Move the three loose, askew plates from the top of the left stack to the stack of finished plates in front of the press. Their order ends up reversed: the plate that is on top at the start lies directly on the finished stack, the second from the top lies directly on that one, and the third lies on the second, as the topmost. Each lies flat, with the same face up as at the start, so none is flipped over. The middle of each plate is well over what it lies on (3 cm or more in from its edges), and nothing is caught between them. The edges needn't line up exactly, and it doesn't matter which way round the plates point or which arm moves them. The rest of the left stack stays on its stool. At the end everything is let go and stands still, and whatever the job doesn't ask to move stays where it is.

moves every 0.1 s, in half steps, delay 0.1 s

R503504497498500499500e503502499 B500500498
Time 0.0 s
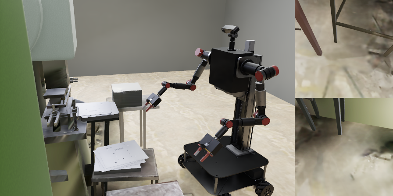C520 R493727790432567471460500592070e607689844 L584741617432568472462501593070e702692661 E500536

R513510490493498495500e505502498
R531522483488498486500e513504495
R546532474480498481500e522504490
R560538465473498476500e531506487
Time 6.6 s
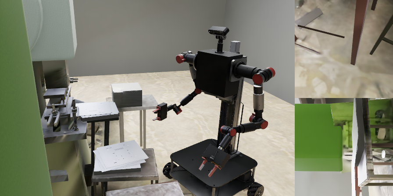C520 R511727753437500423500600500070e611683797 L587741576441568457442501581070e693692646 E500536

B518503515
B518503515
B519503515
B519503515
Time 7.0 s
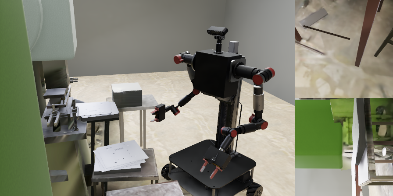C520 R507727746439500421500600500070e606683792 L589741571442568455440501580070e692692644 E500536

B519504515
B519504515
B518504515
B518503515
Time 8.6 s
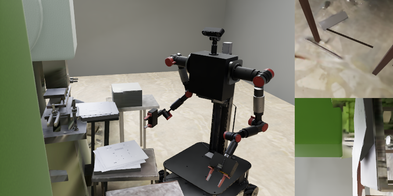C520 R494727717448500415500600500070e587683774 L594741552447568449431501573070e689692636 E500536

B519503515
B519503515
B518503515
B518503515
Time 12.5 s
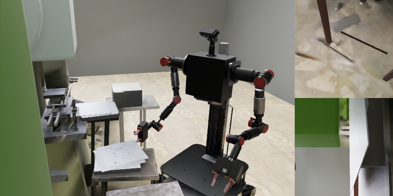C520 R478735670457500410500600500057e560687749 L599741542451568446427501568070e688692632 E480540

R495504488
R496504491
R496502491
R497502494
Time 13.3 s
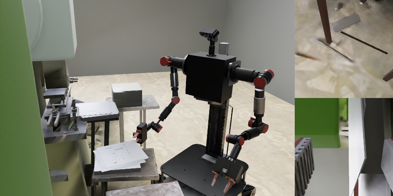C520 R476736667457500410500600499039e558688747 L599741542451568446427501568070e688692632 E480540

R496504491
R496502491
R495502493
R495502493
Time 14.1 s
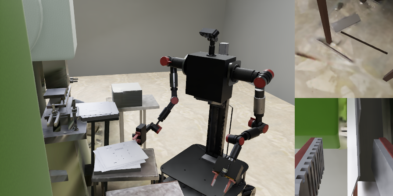C520 R475737665457500410501600500010e555688746 L599741542451568446427501568070e688692632 E480540

R500500500500500500484
hold
hold
hold
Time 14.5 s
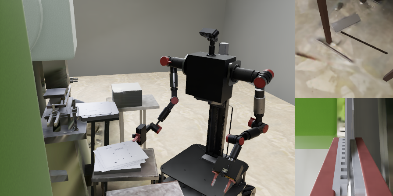C520 R475737665457501410501600501002e558687746 L599741542451568446427501568070e688692632 E480540

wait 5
R500478500
R500456500
R502424501
R503398499
R503388499498500504499
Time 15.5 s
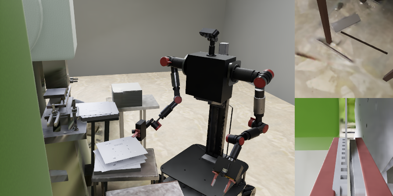C520 R474723665456501410501600501002e565686747 L599741542451568446427501568070e688692632 E480540

R503386499
R501386503
R502386505
R491394527499504502499
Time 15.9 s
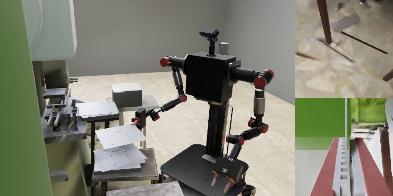C520 R474699666456500410500600500002e573683749 L599741542451568446427501568070e688692632 E480540

R478402550499508502499
R469420572501510503499
R465436583501510503499
R469448576500510500499
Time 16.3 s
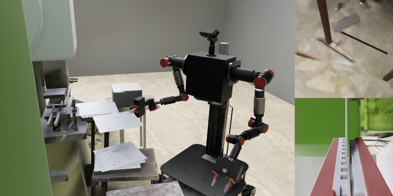C520 R468681679451500413500600500002e576683753 L599741542451568446427501568070e688692632 E480540

R472454567500510500499
R485474537
R495492509
hold
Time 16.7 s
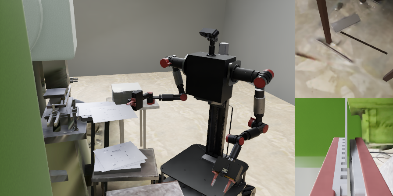C520 R464676689446500416500600500002e574684758 L599741542450568446427501568070e688692632 E480540

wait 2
R487514525500502500499e494504511
R455550587502510496499e481510533
R421576660502520496499e466514557
R404572709501528498499e459514569
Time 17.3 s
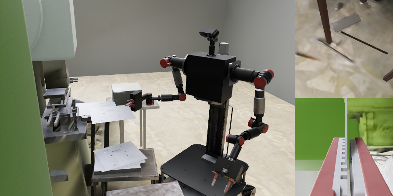C520 R456685705441501419502600500002e571685763 L599741542451568446427501568070e688692632 E480540

R416546707499528502499e461508565
R448518642500520504499e475504543
R480502560499508502499e490502519
R498498508
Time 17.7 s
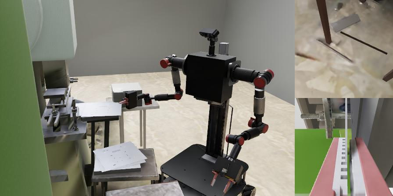C520 R444691737429501430500600500002e566687773 L598741542450568446427501568070e688692631 E480540

hold
hold
hold
R500512500
R500524500
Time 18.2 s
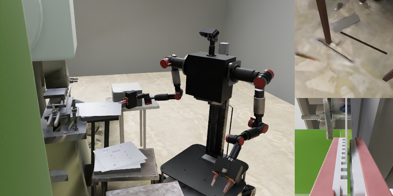C520 R444693737429501429500600500002e565687773 L598741542450568446427501568070e688692631 E480540

R500528500
R500514500
R500504500500500500540
R500502500502500501540
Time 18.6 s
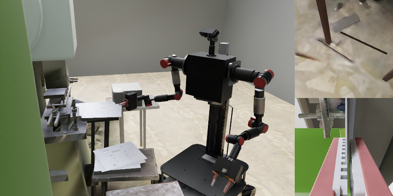C520 R444694736430500429500600500016e565687773 L598741542450568446427501568070e688692631 E480540

R500502500502500501540
R500502500500500500534
R500502500500500500522
R500502500500500500509
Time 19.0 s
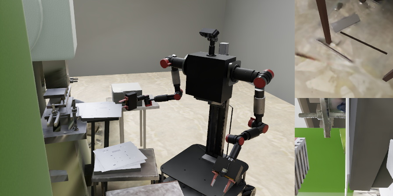C520 R444694736430500429499600500056e565687772 L598741542450568446427501568070e688692631 E480540

hold
hold
hold
R511494506500500500514
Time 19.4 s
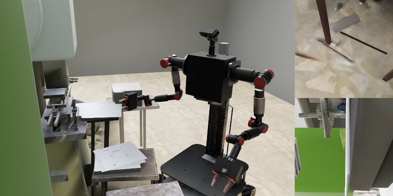C520 R444694736430499429499600500056e566687773 L598741542450568446427501568070e688692631 E480540

R521486511500500500514
R532480517500500500506
R537476519
R545470526
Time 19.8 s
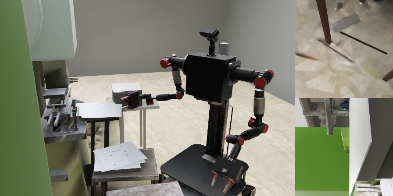C520 R450690739430499429499600500070e571685774 L598741542450568446427501568070e688692631 E480540

R554464530
R557464530
R559464530
R534480518
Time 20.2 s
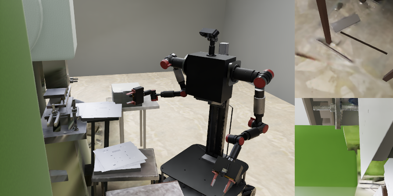C520 R461682746430499429499600500070e579681776 L599741542450568446427501568070e688692631 E480540

R508496506
hold
hold
R497508496e497502496
R492526489e491506491
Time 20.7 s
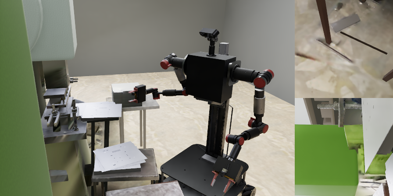C520 R463682747429499429499600500070e581680776 L598741542450568446427501568070e688692631 E480540

R484550478498500499500e484512483
R478574464495500497500e475516474
R479592446e470520466
R482602423496496498500e465520459
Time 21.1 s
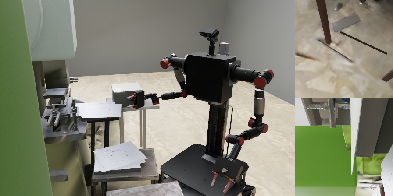C520 R459697739429498429500600498070e577682771 L598741542450568446427501568070e688692631 E480540

R487608399497494496500e460522456
R497608379497490496500e457518453
R508602362497486496500e453518451
R519590355501484498500e455514452
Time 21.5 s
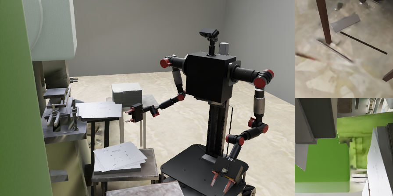C520 R458720714435499424502600497070e569686762 L598741542450568446427501568070e688692631 E480540

R529578348502484501500e457510453
R536562357502482501500e460506456
R540546372502482501500e464504461
R539534394501484503500e471502469
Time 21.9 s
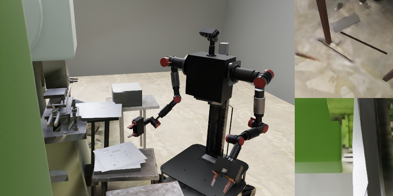C520 R466734684445500416501600499070e561688753 L598741542450568446427501568070e688692631 E480540

R533524420501488503500e476502476
R517512455502494501500e487500486
R506504485e496500495
hold
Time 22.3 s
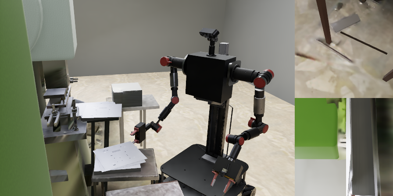C520 R471738673451500413500600500070e557688750 L599741542450568446427501568070e688692631 E480540

hold
hold
hold
R495500493500500500467
R491500486498500499467
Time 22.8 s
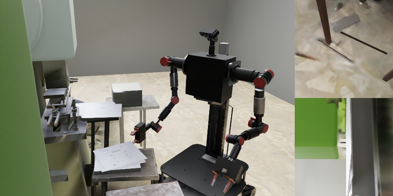C520 R470738672450500413500600500061e556688749 L599741542450568446427501568070e688692631 E480540

R490498484497500501477
R491500486499500502489
R491500486
R493500487
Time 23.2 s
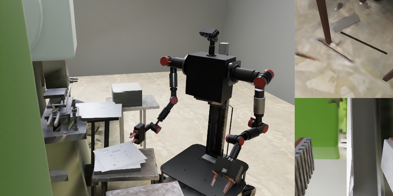C520 R469737669451499413500600499039e554688748 L599741542450568446427501568070e688692631 E480540

R496500491
R495500493500500500490
R495500493500500500491
R495500493500500500495
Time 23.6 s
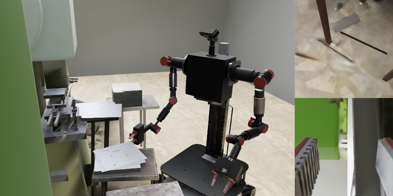C520 R468737667451499413500600499030e553688746 L599741542450568446427501568070e688692631 E480540

R495500493
R495500493
R495500493
R495500493
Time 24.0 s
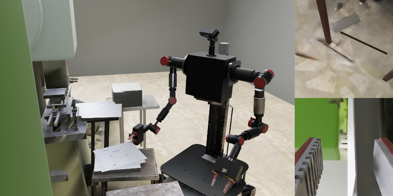C520 R467737665450499413500600499029e551688746 L599741542450568446427501568070e688692631 E480540

R495500493
R495500493
R495500493
R496500491
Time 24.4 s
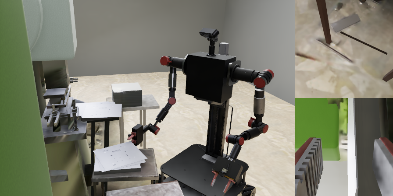C520 R466737664450499413500600499029e550688745 L599741542450568446427501568070e688692631 E480540

R497500494
R497500496500500500471
R500500500500500500471
R500500500500500500481
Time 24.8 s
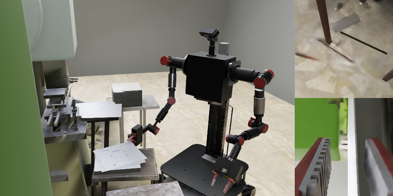C520 R465738663450500413500600500007e549688744 L599741542450568446427501568070e688692631 E480540

R500502500500500500493
hold
hold
hold
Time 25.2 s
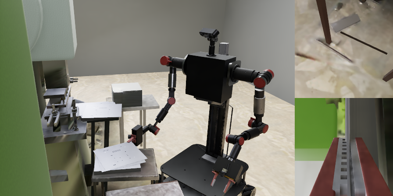C520 R465738663450500413500600500002e552688744 L599741542450568446427501568070e688692631 E480540

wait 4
R502482501
R504464502
R510436503
R517412502
R519402503
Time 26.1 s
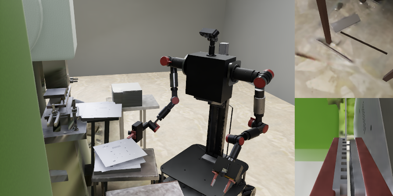C520 R466726664450501413500600501002e560687745 L599741542450568446427501568070e688692631 E480540

R519404503
R517402502
R517398502
R514400512
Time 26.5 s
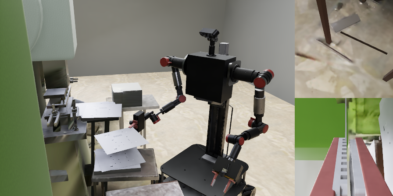C520 R470702665450501413500600501002e573684749 L599741542450568446427501568070e688692631 E480540

R511402522
R503414547500506500499
R497428566500510500499
R492440577500512500499
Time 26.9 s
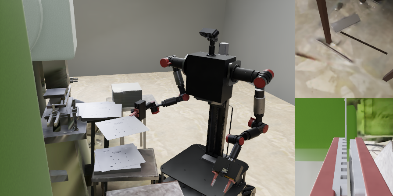C520 R470686674447501415500600501002e579682754 L599741542450568446427501568070e688692631 E480540

R488444584500512500499
R486446587500512500499
R488446588500510500499
R490452576498510499499
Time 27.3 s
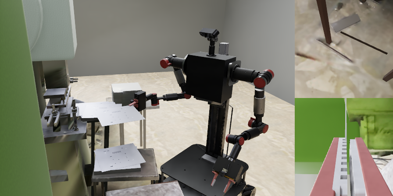C520 R467674692440501420500600501002e582680761 L599741542450568446427501568070e688692631 E480540

R489460564500508500499
R496478534
R499494511
R500498500
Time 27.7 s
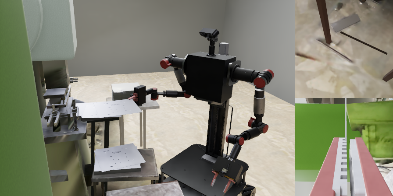C520 R466669700437501422500600501002e583680765 L598741542450568446427501568070e688692631 E480540

hold
hold
R497500505e501500503
R490508515497502501499e495502513
R479520532496504503499e489504530
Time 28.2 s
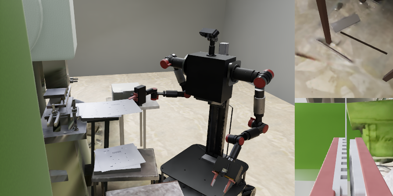C520 R465670702437499423499600500002e582681769 L598741542450568446427501568070e688692631 E480540

R470530550496506503499e482506547
R459536566497508501499e477506558
R450542582498510499499e470506566
R444546595498512499499e469502567
